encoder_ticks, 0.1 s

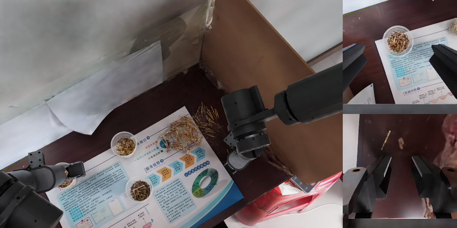R joints 2 103 126 67 -71 52 60, 372 -160 19, 8 -20 -98, 23 -95 22, 27. L joints -26 69 37 -94 -103 54 -48, 534 258 142, 25 -7 -97, -28 -96 0, 76. Camera 266 117 972, 29 -18 -94, -51 -86 0
2074,3225,3485,2813,1240,2642,2731,27,1747,2830,2473,983,875,2657,1498,76

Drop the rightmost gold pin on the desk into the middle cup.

2076,3220,3480,2805,1271,2638,2598,28,1747,2830,2473,983,875,2657,1498,78
